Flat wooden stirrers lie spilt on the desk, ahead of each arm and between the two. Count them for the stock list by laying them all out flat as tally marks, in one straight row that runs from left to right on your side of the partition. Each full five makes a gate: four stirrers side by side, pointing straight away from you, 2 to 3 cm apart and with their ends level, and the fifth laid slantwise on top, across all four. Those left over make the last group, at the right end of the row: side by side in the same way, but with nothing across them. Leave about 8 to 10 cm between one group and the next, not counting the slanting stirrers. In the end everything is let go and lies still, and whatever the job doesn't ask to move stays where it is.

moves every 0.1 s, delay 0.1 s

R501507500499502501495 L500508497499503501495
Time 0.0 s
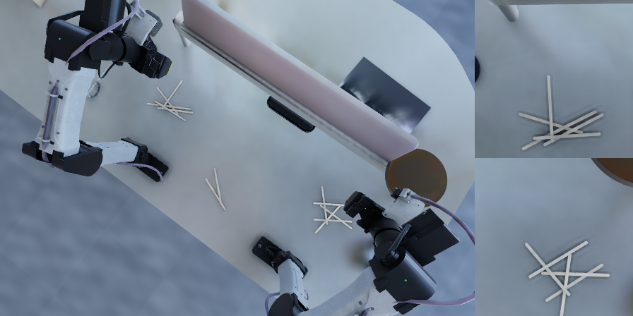C584 R585665234527589536581499441094 L440664340527588539582500443094

R502515499498505501495 L500515494498507501495
R503521499497509502490 L500521492497513502490
R503521499497513503490 L500518491498519502490
R503519498497515503490 L500515490499522502490
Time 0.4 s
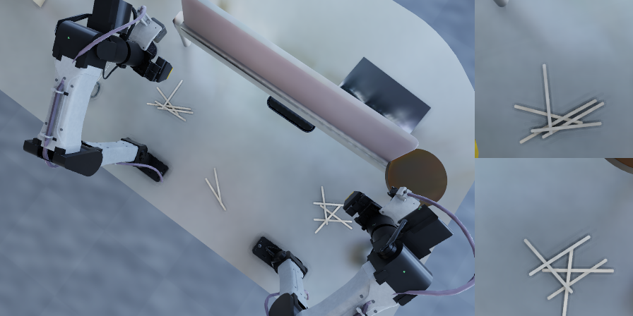C584 R585671234525591532579500438084 L440670339526591532578499438083

R504520498496516503490 L501515489499524502490
R505521498496517503490 L501517489499525502490
R506523499495518503490 L501518488498525503490
R506524499495518504490 L501519488498525503490
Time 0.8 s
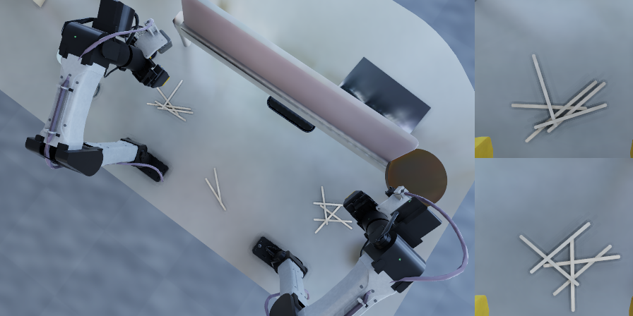C584 R585678233525594525569501428069 L439677336528594522564500423068

R506524499496518504490 L501520489498525504490
R506523499496518504490 L500522490498525504490
R505523499496517504490 L500522490497525505490
R505523499496517504490 L501523490497525505490
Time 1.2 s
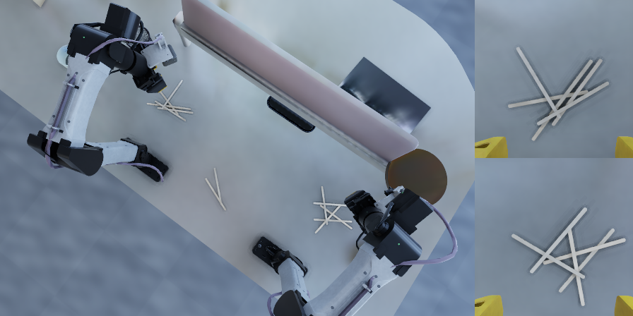C584 R586686233522596516556501417054 L439684333526596513544500410052

R505524499497517504490 L501523490498525505490
R505524500497517504490 L501523490498526505490
R505523499497517504490 L501523491499526505490
R505524499497518505490 L501524492500526506490
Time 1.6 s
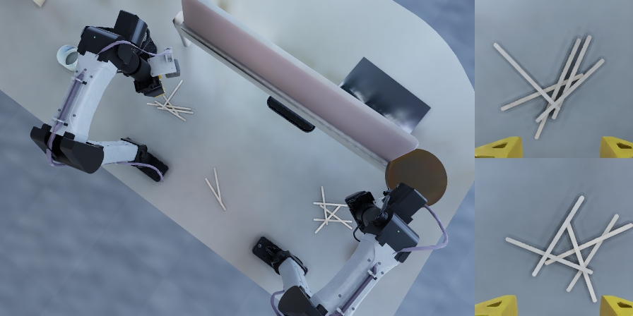C584 R587693233518598509543501410039 L438691330522597503524498403037

R505524498497518505490 L501524492501526506490
R505524498498518505490 L500524492501526507491
R505524498498518505492 L500524492502525507495
R506524498498518505500 L499524493502525507500
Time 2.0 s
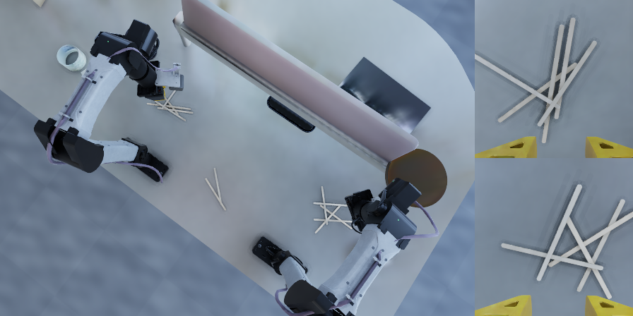C584 R587701233512599504529500404024 L438699327516599497500497400023

R505524498499518506500 L499523492502525507500
R504524498500518506500 L499523493502525507500
R503521499500517506500 L499521493502523506500
R502516500500513505500 L499516495502518505500
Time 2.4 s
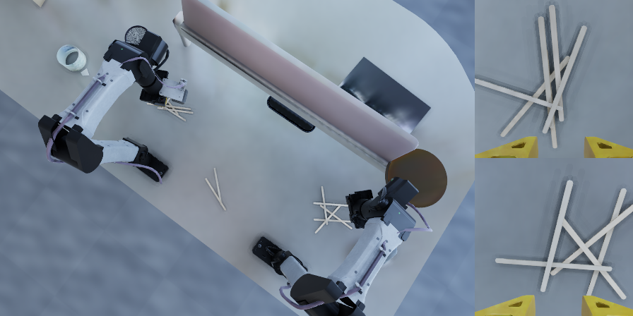C584 R588708233507600500513499401022 L438706324508600496477498403022

R502512501501511504500 L499513496502516504500
R502510500501510504500 L500511497502514503500
R501509500501510504500 L500511496502513503500
R501509500501509504500 L500510496502512503500
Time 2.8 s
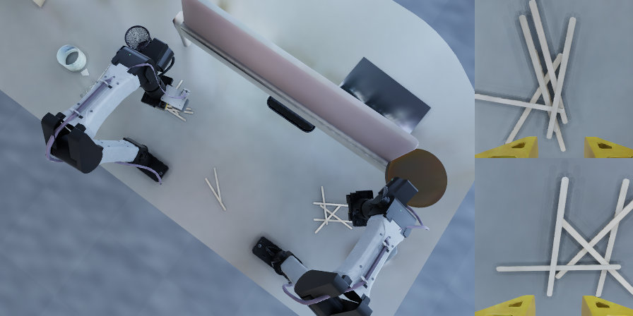C584 R588712233503600499503499400022 L437711323503600496463497407022

R501507501501508503500 L500507497502510502500
R501507500501507503500 L500506498502510502500
R502507500501507503500 L500506498503510501500
R502507500500507502500 L501506497502510501500
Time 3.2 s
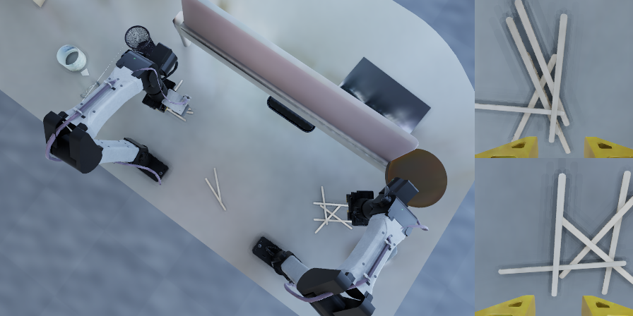C584 R588713233500600499497499400022 L437714322499600497455497411022

R501506500500506502500 L501503498502507501500
R501505501500504501500 L502500500502505500500
R501504501501503501500 L501500500502503499500
R501503500 L501500500502503499500
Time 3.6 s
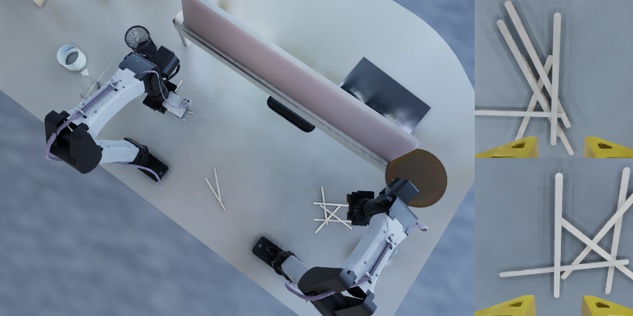C584 R588714233499600499494499400022 L437715321498600497451496413022

R501503500 L501499499501503499500
R501503500 L502498500502502499500
R501503500 L502498500
R500502500
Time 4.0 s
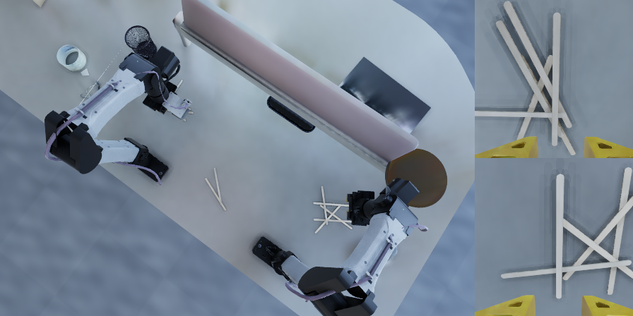C584 R589714233498600500492500400022 L437715321498600498449497414022

hold
hold
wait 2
R495510501 L508509495500501500505
R488520502 L516518490500501500505
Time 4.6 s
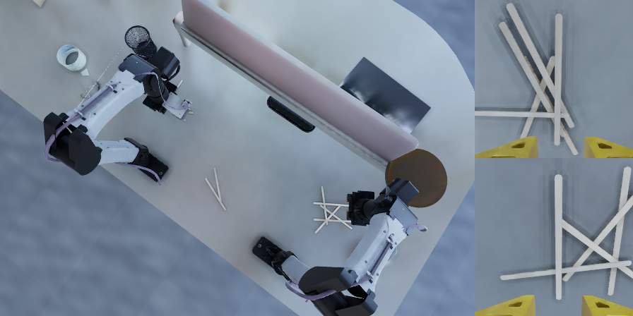C584 R589715233498600500491500400022 L438715321498600499448499415023

R483528501 L519526486
R482529502 L517530486498497501500
R487517503 L509522490497495501500
R491515502 L504523491496494502500
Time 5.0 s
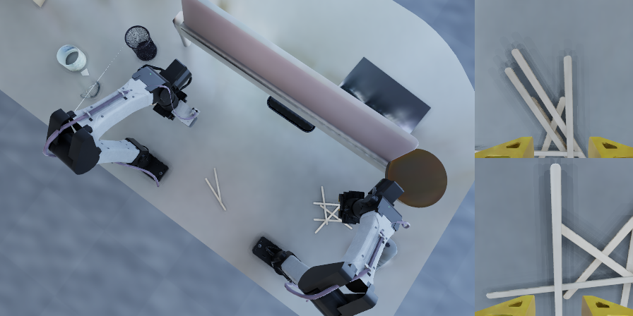C584 R585725232497600499490499400022 L444722318500600502443501418027

R495515504 L504524494497495501500
R493518503 L504526494497496502500
R493512502 L501519494496496502500
R494510501 L500516496497496502500
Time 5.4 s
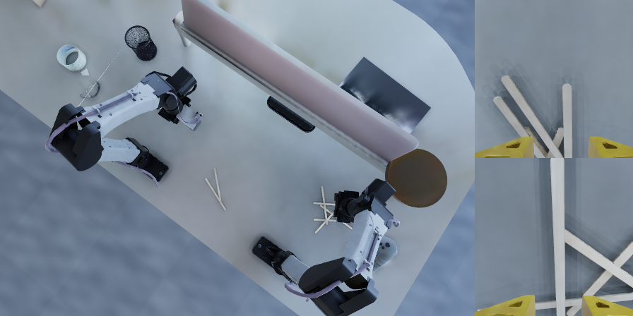C584 R584731233498600500490500401022 L446729317500600502445501417027

R497509503 L500515497497497501500
R497510503 L499516496497497502500
R496509502 L499515496497497502500
R496507502 L499513497497497502500
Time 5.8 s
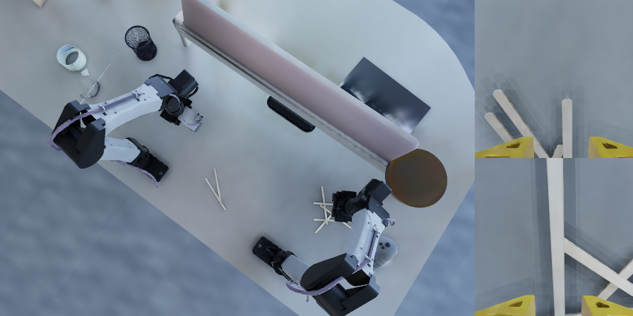C584 R584734233498600500489500401022 L446733316500600502445501417027

R496507502 L499513497497497502500
R496507502 L498513497497497501500
R496507502 L498513497497497501500
R497504502 L498510497497497502500
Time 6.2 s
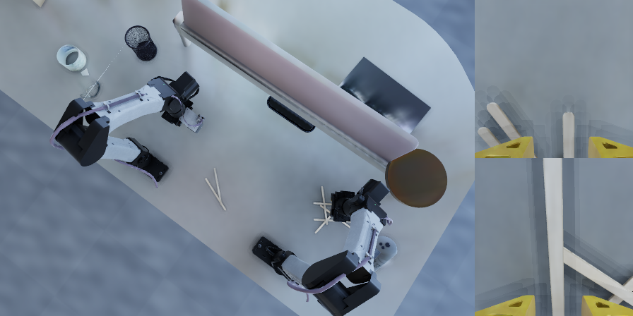C584 R584737233498600500489500401022 L446736316500600502445501417027

R497502503 L498507497497497502500
R497500503 L499505497497497501500
R497500503 L499504498497497501500
R497500503 L499504498497497501500
R497500503 L499504498497497501500
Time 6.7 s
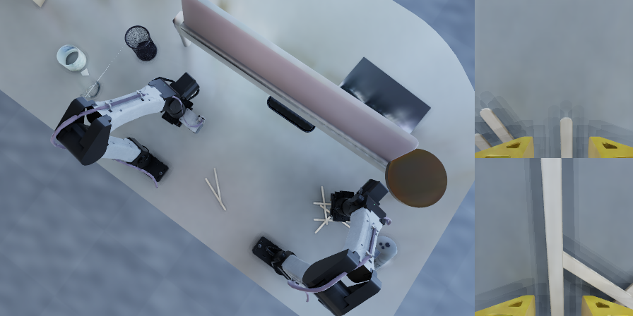C584 R583737233498600500490500401022 L446737316499600501445500416027

R498500502 L500503498498498501500
hold
hold
hold
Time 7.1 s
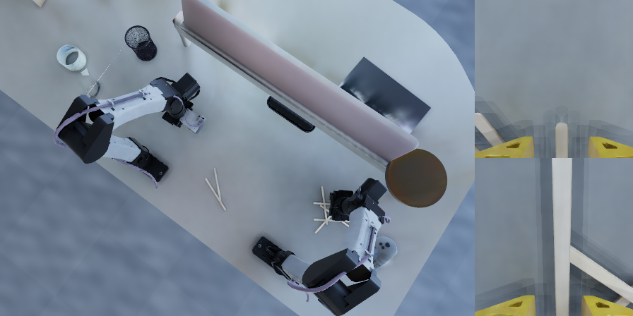C584 R583737233498600500491500400022 L445738316498600499447498416027

hold
hold
hold
R500503499 L501502501
R501505499 L500505502
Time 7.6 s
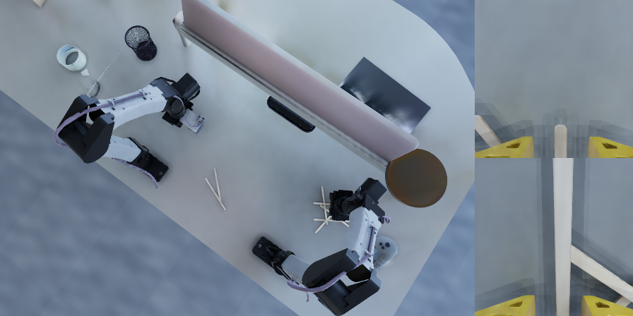C584 R583738233498600500491500400022 L446738315498600499447498415027

R500506499 L500506501
R500504498 L499505500
R500502499 L498504499
R500502499 L497503498
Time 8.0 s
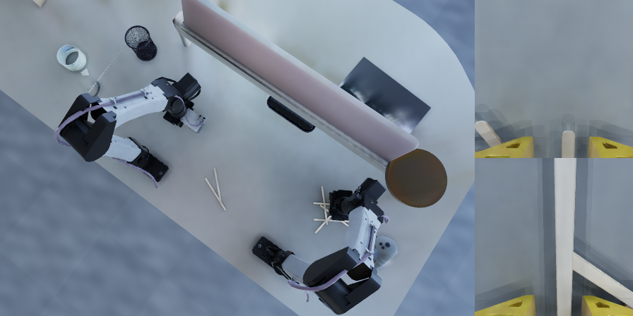C584 R583739233498600500491500400022 L446739316498600499447499415027

R500502498 L497503498
R500502498 L497503498
R500502498 L497503498
R500502499 L498502498
R500502499
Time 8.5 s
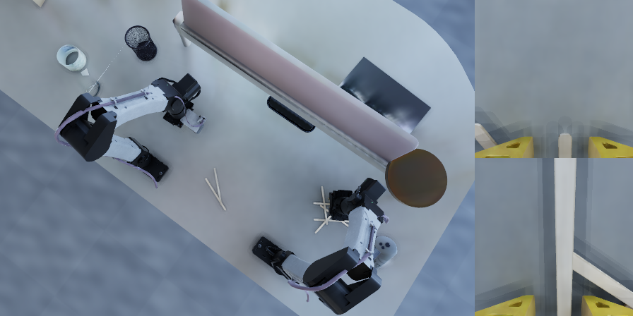C584 R583739233498600500491500400022 L446739316498600499447498415027

R500502499
R500502498
R500502498 L499501499
R500502499
R500502499 L499501499
R500502498 L499501499
R500502499 L498501499
R500502499 L499501499
R500502499 L499501499
R500503499 L499502499
R500504499 L499504499
R500504498 L499504499
R500504498 L499504499
R500504498 L498504499
R500504498 L499504499
R500504498 L499504499
R500504498 L499504499
R500504498 L499503499
R500504498 L499504499
R500504498 L499504499
R500504498 L499504499
R500504498 L499504499
R500504498 L499504499
R500504498 L499504499
R500503498499500500495 L499503499500500500495
R500502498499500500495 L499502499500500500495
R500502499499500500490 L498502498499500500490
R500502499499500500491 L498502497499500501490
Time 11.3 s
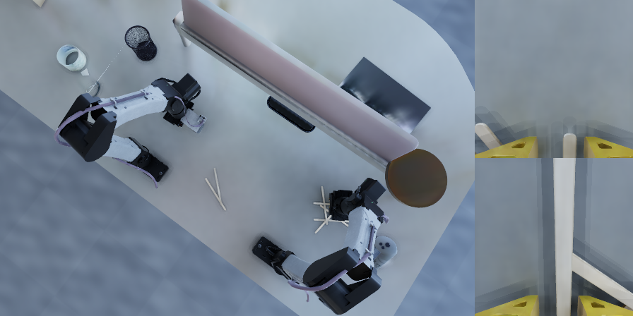C584 R583739233498600500491500400016 L446739316499600500447500415021

R502499501500500499493 L497502496498500501491
R504495503501500498495 L497502496498500501493
R499488508502500498495 L499499498499500500494
R494480513502500497495 L502495501501500499495
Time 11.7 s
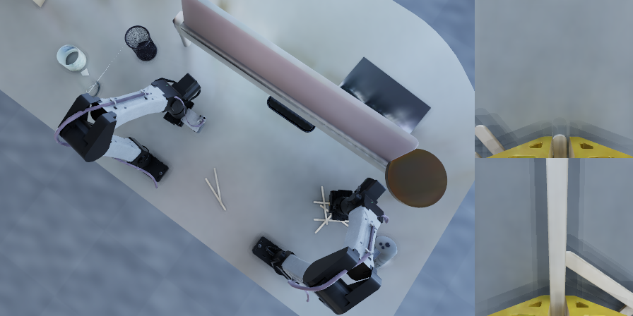C584 R583739234498600500491500400005 L447739317500600501447500415006

R485475519503497497500 L505490504501500498495
R481471524504494495500 L508485505502500498500
R479471528505491495505 L513481507502499498500
R477473528505490495500 L519478512504497496505
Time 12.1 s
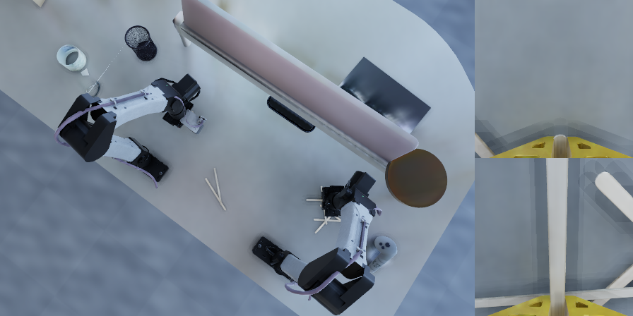C584 R575736237497600498498498400005 L445739315498600498447497415005

R476476528505489495500 L524477514505489495500
R475477528505489495500 L524480512504482496500
R474478528504488496500 L525482511503476497500
R473479527504488496500 L524484511502472497500
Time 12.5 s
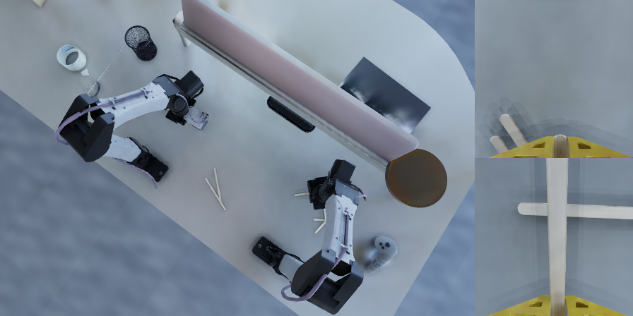C584 R563733244498600498514498401005 L450735317499600500455500411005

R473480528504488496500 L524486509502470497500
R472482527504488497500 L524486509502470498500
R472484527504489497500 L524487509502470498500
R471487526503489497500 L524488509502469498500
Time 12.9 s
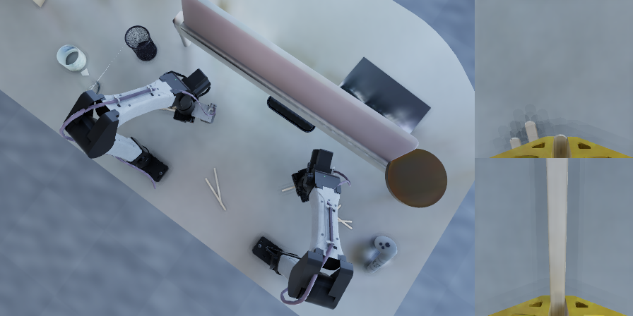C584 R551730251499600499531499405005 L455733318499600499480499402005

R470489526501488498500 L524488509502469498500
R470491526501488498500 L524489509502469498500
R470491527502488498500 L524489509502469498500
R469492526502488498500 L524490508502469498500
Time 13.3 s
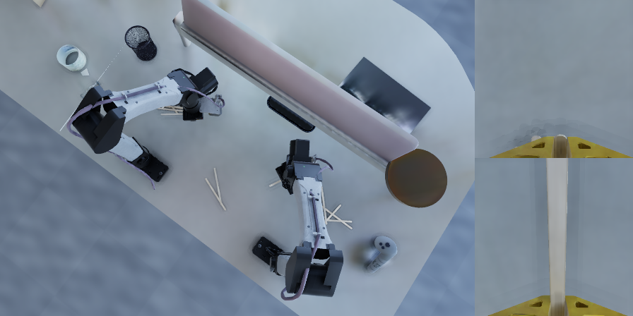C584 R539729257499600498546499411005 L459732319498600499508499400005

R469492526502488499500 L524491508502469498500
R468493526502487499500 L525491508502469498500
R468494526502487499500 L524492508502469498500
R467495526502486499500 L525493508502470498500
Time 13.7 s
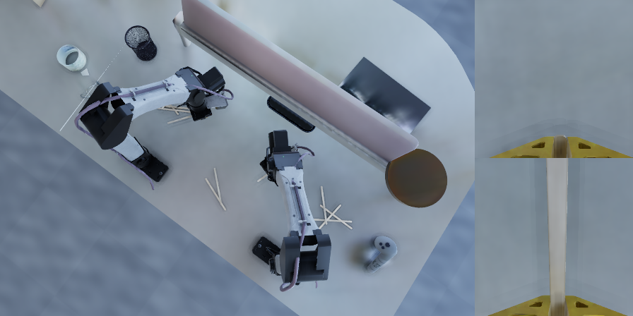C584 R527729264499600498559499419005 L464732319498600498536499407005

R467497526502486500500 L524494508502470499500
R467498526502486500500 L523496508502470499500
R478497520502489500500 L519495507503477498500
R481499518502490500500 L517496507503479498500
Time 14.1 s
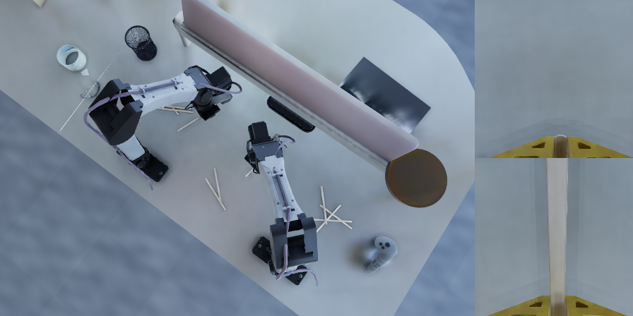C584 R516731270499600497569498428005 L469733320497600497560499420005

R483500517501490500500 L517496507503481498500
R481501517502490500500 L517497507503482499500
R486499513502492500500 L516496507503486498500
R491500512502493500500 L515497508503488498500
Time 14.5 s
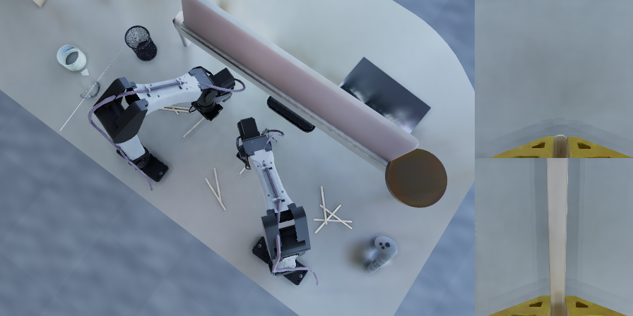C584 R510733273500600496575497434005 L470735319495600496573500432005

R494500513502494501500 L515498509504490497500
R494502512502494501500 L515499509504492497500
R494502511503494501500 L514499508504493497500
R494499512504495501500 L512498507503495498500
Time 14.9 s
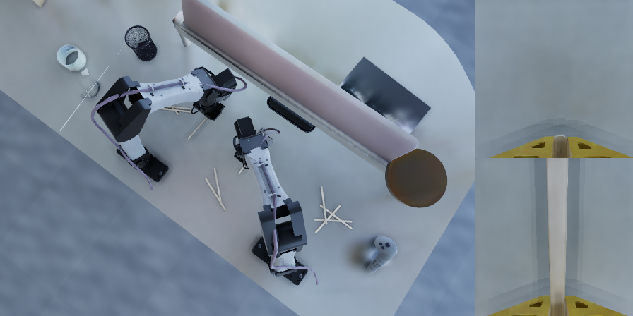C584 R508736274500600495578496438005 L472736320496600496579501439005

R495499510503496501500 L511499506503497498500
R497502508502497500500 L510501506503498498500
R498502508 L510500506503499498500
R498501508 L507500505
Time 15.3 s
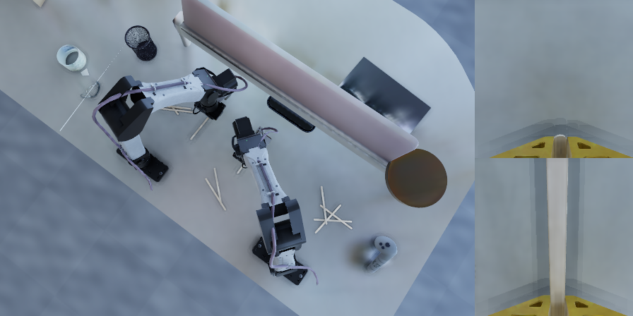C584 R507737275500600496580497439005 L473738320497600496581500441005

R499500507 L506501504
R499499507 L506500504
R499498506 L505499503
R499498506 L505499503
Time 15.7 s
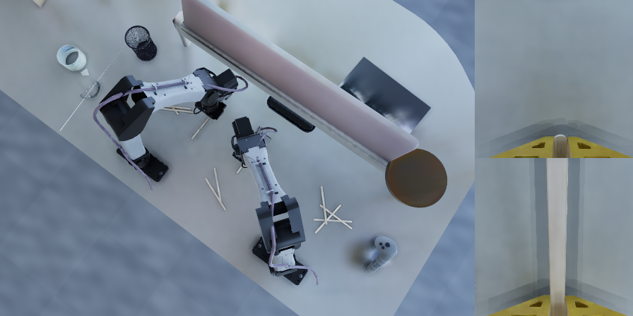C584 R507738275500600496580498440005 L473738321498600497581500441005

R499498506 L505499503
R500498506 L504498503
R500496506 L504497504
R500496505 L504497504
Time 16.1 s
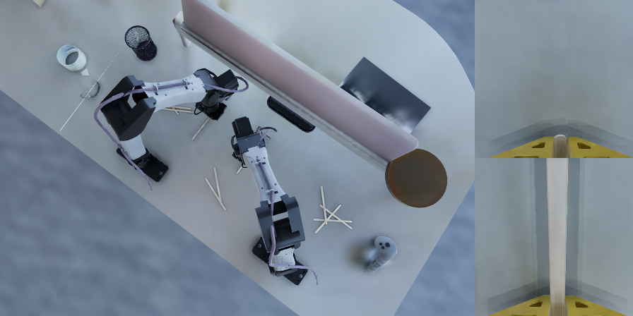C584 R507738275500600496581498441005 L474739320497600496581500442005

R500497504 L504497504
R501498502 L504497504
L503498503
L501499502
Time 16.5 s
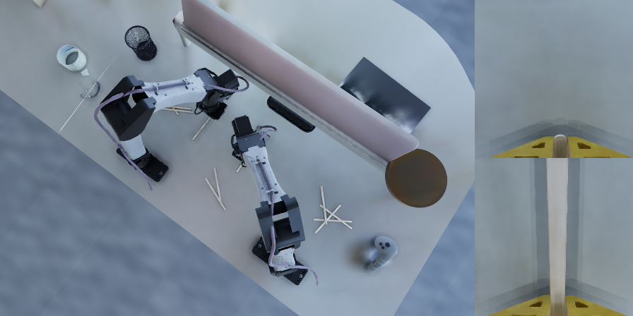C584 R507738276500600497581499441005 L474738321498600497581500442005

hold
hold
R500499500500501500517 L500499501500500500517
R500499500500501500517 L500500501500500500517
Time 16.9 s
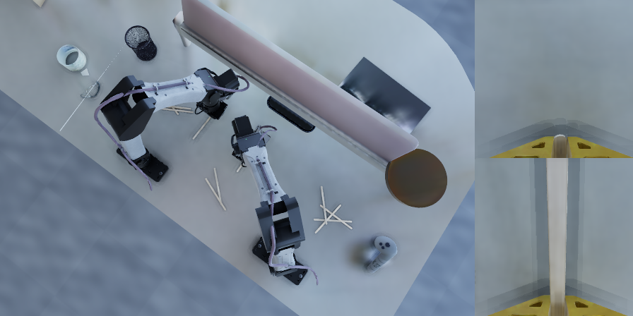C584 R507738276500600497581498441007 L475738321498600498581500442008

R500499500500501500511 L500500500500500500511
L499500500
R504490502502500501500 L502493503501500499500
R507480504504500502500 L505487507503500497500
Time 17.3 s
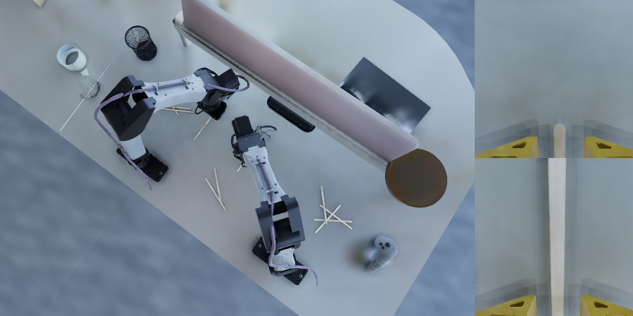C584 R507738277500600497581498441021 L475738321499600498581500442022

R518474497504497502500 L500481509502500497500
R527467491505494502500 L492476509
R535468483504491501500 L486473511
R538476474501489500500 L483470516502500496500
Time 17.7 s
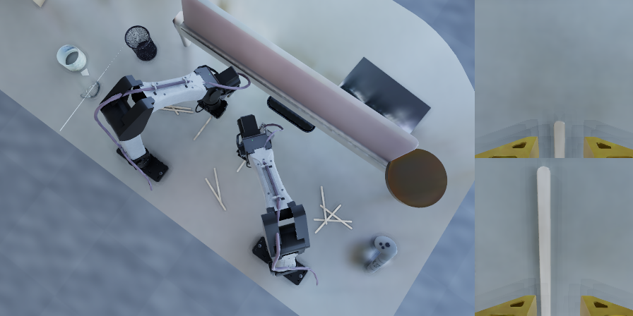C584 R511731277499600502582502443021 L475735322498600498581500442022

R538485470498487500500 L481471518503500496500
R539488468497486500500 L479473516502501497500
R539488469498485500500 L477476515502501497500
R538488468498484500500 L477477515502501497500
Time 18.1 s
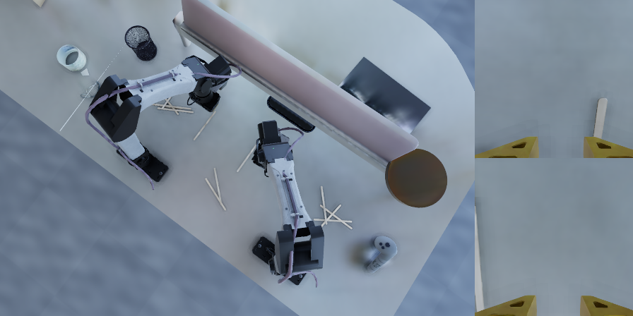C584 R524726271499600502587502451021 L469729327499600499583500444022

R524492476499487500500 L483482510502502497500
R524493475499487501500 L482483509501502498500
R528494472498487501500 L479484510
R523495475498490501500 L483485509
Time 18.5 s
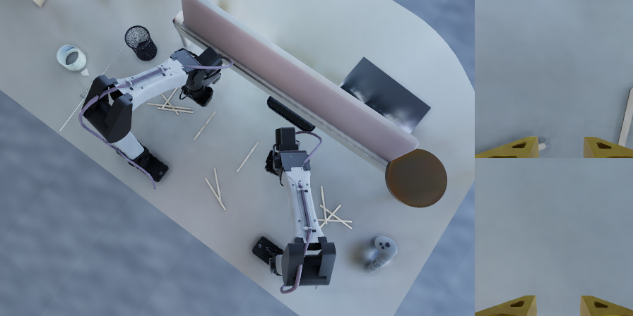C584 R534723265500600502592501461021 L463726330499600499583500445022

R524494475498489501500 L483483510502502498500
R527495472498488501500 L480482510501502498500
R520496475498490501500 L483484510502502498500
R523495475499489501500 L482483512502502497500
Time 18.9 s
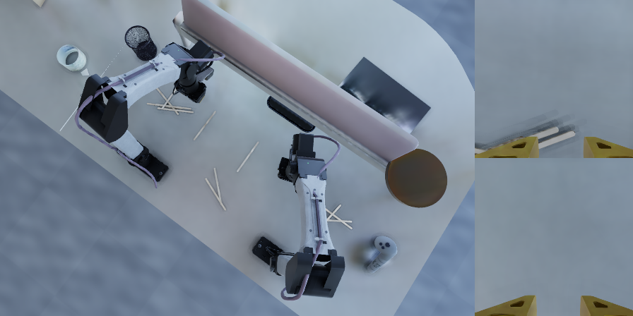C584 R544721260500600501595501469021 L457724333498600497584500446022

R525495472498487501500 L480483511502502498500
R520497474498490501500 L483484510502502498500
R522497474498489501500 L483484510502502497500
R525497472498487501500 L480484511502502498500
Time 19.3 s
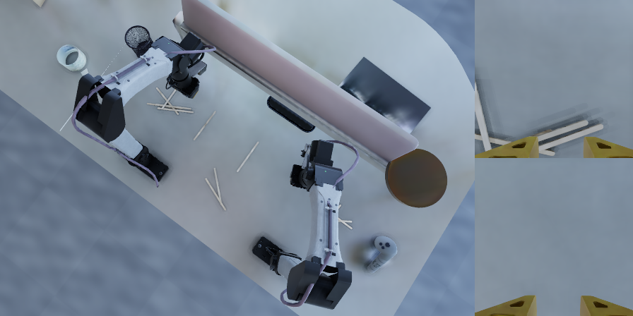C584 R552719255500600501597500477021 L452723336498600497584500446022

R519498475498490501500 L482485509502502498500
R520497474498488501500 L482484510502502498500
R524497472498487502500 L479484510502502498500
R518499475498490502500 L483485509502502498500
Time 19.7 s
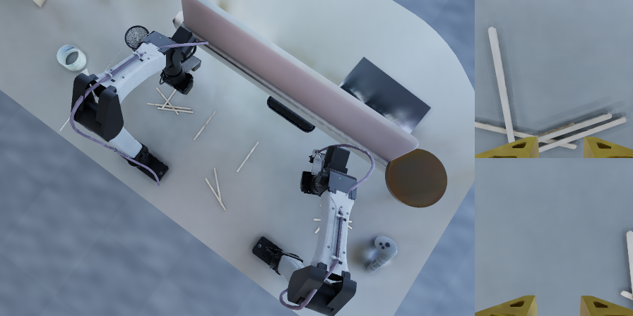C584 R561717250501600500599499485021 L447721339497600496584500446022

R517499477499489502500 L485486507503502498500
R515498478499489502500 L487486507503502498500
R516498477499489502500 L485486507502501498500
R508498482499492502500 L489487505502501498500
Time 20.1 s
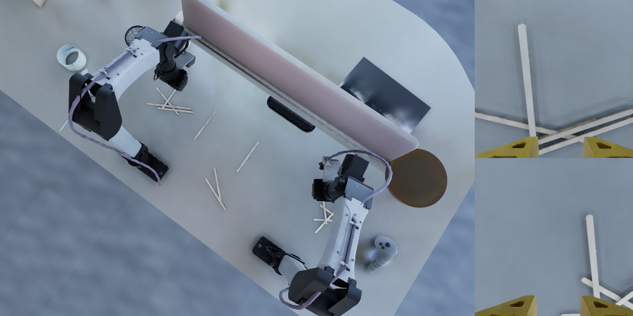C584 R569717245501600499600499493021 L442720342498600496584500447022

R506498485500491502500 L491488504503502498500
R506497486500492502500 L492489503502502498500
R507497486500493501500 L491489503502501498500
R505497488501494501500 L491489503502501498500
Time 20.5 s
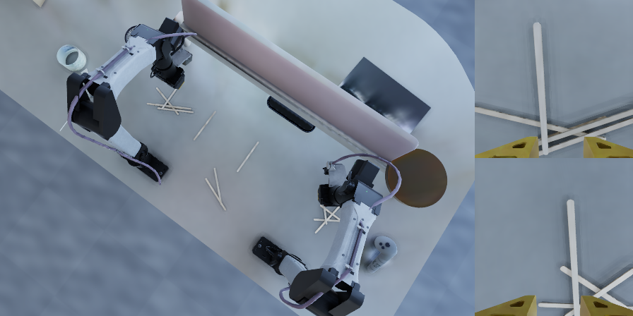C584 R573716242500600498600500500021 L440719343498600496584500446022

R505496490501494501500 L492489503
R502496491501496501500 L494489502
R502496492501496501500 L494490502502501498500
R503496492501496501500 L493490502
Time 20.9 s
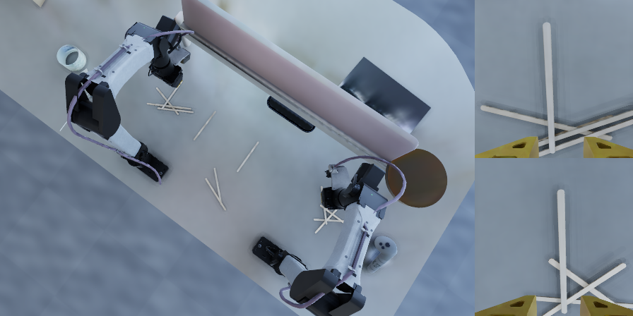C584 R576716240500600498600500505021 L439718344498600496584500446022

R505495491501495501500 L492490502
R503495493501496501500 L494490501
R501495496502497501500 L496491500
R499495498 L496491500
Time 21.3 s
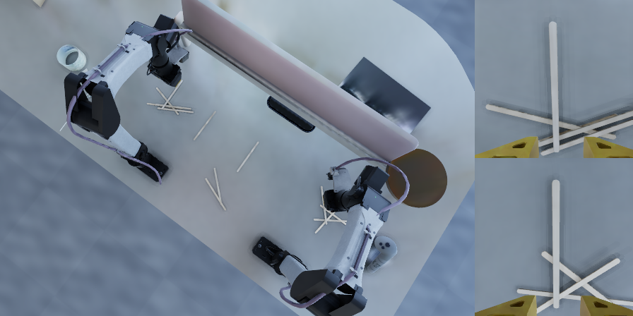C584 R577716238500600497600501508021 L438718345498600496584500446022

R499495498 L496491500
R499495498 L496491500
R499495498 L498492500
R499495498 L499494500
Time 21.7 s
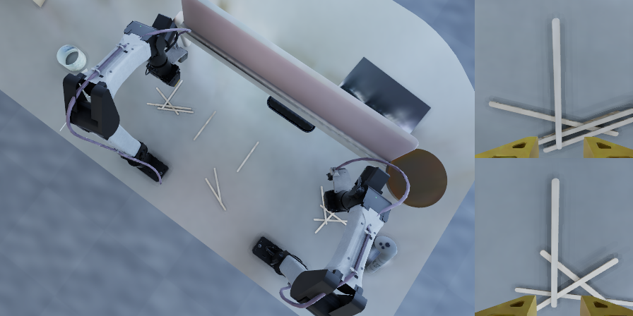C584 R578716238500600497600501510021 L437717345498600497584500446022

R499497499 L500497500
R498499500
R498500500
R498501500
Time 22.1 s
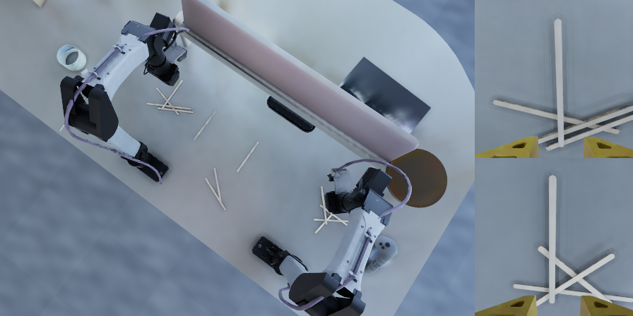C584 R578715237500600499600500510021 L437716345499600498584500445022

R498501500
hold
hold
hold
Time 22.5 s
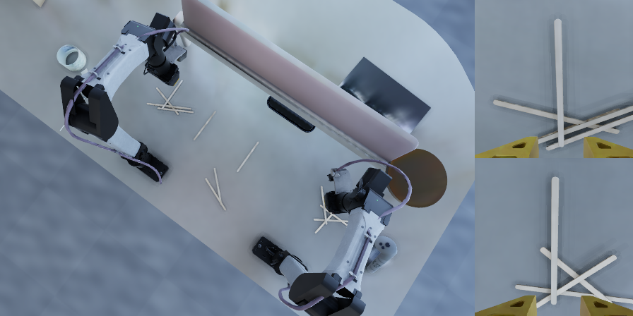C584 R578715238500600499600500510021 L437716345499600498584500445022

hold
R499513498499500500506 L498511496
R499524497499501500506 L496523493500499500500
R497536495 L494535488
R496540493497501502500 L493540484497498501500
